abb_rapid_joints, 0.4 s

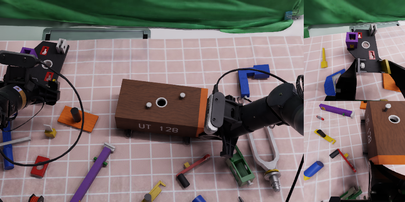R joints 8 119 -74 52 49 -110, 387 -97 31, 7 61 -79, 99 -11 0, 7. L joints 3 111 -63 99 -10 -93, 495 294 64, 71 -12 -69, -16 -99 0, 71. Camera -1 14 861, 49 1 -87, 3 -100 0
T_ROB_R: MoveAbsJ [7.6,119.5,-73.6,51.7,49.4,-109.8], vmax, fine, tool0;
T_ROB_R: g_MoveTo 6.9;
T_ROB_L: MoveAbsJ [3.0,110.6,-63.3,99.5,-9.7,-92.8], vmax, fine, tool0;
T_ROB_L: g_MoveTo 70.9;

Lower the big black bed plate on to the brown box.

T_ROB_R: MoveAbsJ [7.2,120.1,-74.8,50.8,50.6,-110.1], vmax, fine, tool0;
T_ROB_R: g_MoveTo 0.0;
T_ROB_L: MoveAbsJ [2.8,110.0,-64.0,99.4,-7.1,-92.6], vmax, fine, tool0;
T_ROB_L: g_MoveTo 29.5;
